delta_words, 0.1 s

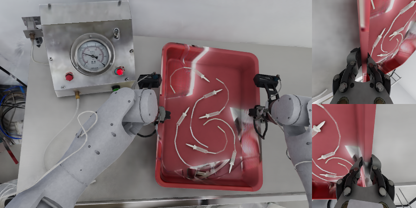R 479 791 214, 4 98 22, 100 -3 -6, 14. L 151 791 190, 44 89 12, 90 -43 -7, 3. Camera 862, 16 95 28, 99 -17 0

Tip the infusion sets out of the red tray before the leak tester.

R left 4 up 46 tipaway 6 tipright 1 close 14 L left 9 up 41 away 1 tipaway 7 tipright 1 close 3
